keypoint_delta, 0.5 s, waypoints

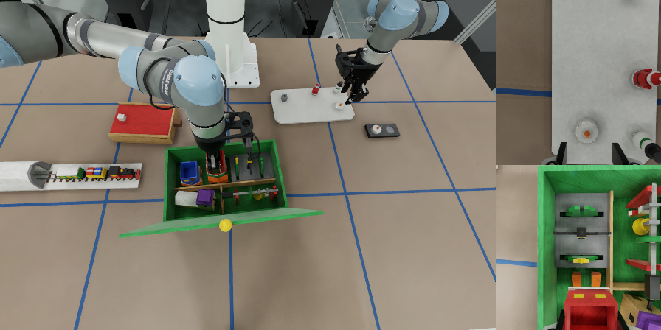R -67 575 278, 0 100 0, 12 0 -99, 57. L 406 627 584, 1 100 0, -11 0 99, 54. Camera 707, 4 91 42, 100 -5 0

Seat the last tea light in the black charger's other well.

R499519499507499462497500541 L499500500499500505500500496
